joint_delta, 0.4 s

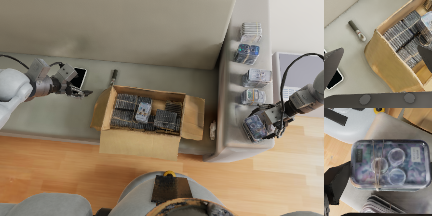R joints -110 -32 46 95 41 24 -64, 337 -306 295, -27 40 -87, 89 45 -6, 93. L joints 36 3 12 -105 -61 30 31, 448 380 306, 43 -37 -82, -65 -76 1, 97. Camera 116 33 1101, 31 3 -95, 10 -100 0

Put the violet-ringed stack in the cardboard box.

R591508500579575382503460 L500500500500500500500501
